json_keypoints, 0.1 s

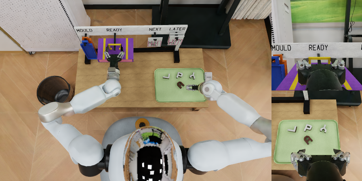R 434 -353 359, 35 0 -94, 1 -100 0, 101. L 667 173 510, 100 1 -8, 1 -100 0, 80. Camera 32 32 1584, 29 1 -96, 0 -100 -1
{"right": {"points": [392.4, -353.3, 471.2, 433.7, -292.7, 358.7, 434.3, -413.4, 358.6]}, "left": {"points": [547.8, 172.5, 519.2, 667.8, 123.5, 509.7, 667.0, 223.4, 509.4]}}

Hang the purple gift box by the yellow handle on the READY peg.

{"right": {"points": [392.6, -353.2, 471.3, 434.0, -292.4, 358.7, 434.4, -413.6, 358.7]}, "left": {"points": [547.7, 172.3, 510.2, 667.6, 128.6, 499.7, 666.9, 217.9, 499.7]}}
